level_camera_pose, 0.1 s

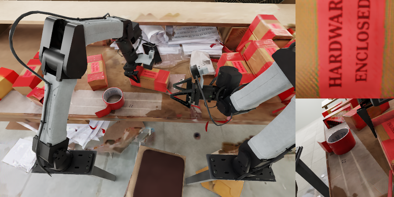R 104 446 336, -97 13 20, 24 45 86, 97. L -41 503 477, 35 93 -13, -32 -2 -95, 79. Camera 553, -1 83 56, 100 1 0
R526611334403513520524545586097 L490626369535593487468498405079

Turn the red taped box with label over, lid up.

R527610335403511520523555580098 L490622369535593487468498405038
